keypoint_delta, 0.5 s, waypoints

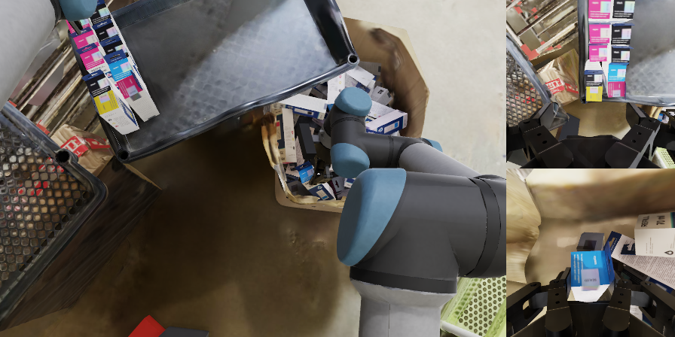R 162 1099 200, -20 90 -39, -14 36 92, 41. L -340 634 345, 5 99 -11, 90 0 43, 85. Camera 964, 0 98 19, 100 0 0

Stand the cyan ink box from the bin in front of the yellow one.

R508340464409510627442468593 L500500500504500502496500498
